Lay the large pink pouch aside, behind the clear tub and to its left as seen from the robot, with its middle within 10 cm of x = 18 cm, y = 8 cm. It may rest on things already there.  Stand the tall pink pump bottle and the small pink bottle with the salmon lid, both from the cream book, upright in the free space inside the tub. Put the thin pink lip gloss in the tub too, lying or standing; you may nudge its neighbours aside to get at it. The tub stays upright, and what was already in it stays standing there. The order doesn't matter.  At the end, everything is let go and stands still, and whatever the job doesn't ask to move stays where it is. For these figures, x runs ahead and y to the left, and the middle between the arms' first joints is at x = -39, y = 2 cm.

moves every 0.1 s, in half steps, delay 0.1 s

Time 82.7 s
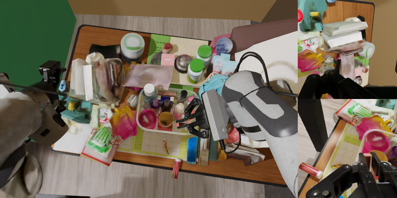C574 R525716289425566490482494598016e570590209 L443667309508582557510443581087e386615165

R515516513494504500490
R515514513494504500490
R511512509
R504508506
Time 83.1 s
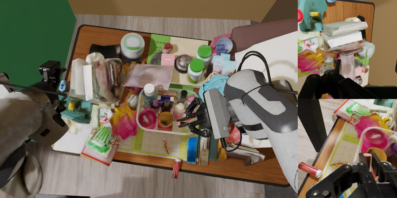C574 R527717290425565490484496599016e571590211 L443667309508582557510443581087e386615165

hold
hold
R500496496
R500496494
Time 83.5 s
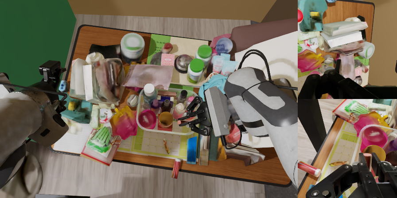C574 R527718291424565490485497599016e571590214 L443667309508582557510443581087e386615165

R500496494
R500496494
R500496494
R500496496
R500496496
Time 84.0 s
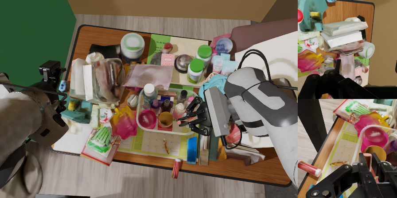C574 R527718291425565489484497599016e571590214 L443667309508582557510443581087e386615165

R500498496
R500500496
R500502496
R500502494
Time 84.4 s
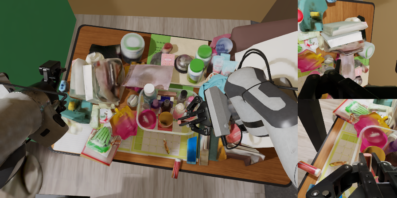C574 R527717291425565490483496599016e571590213 L443667309508582557510443581087e386615165

R500502496
hold
hold
hold
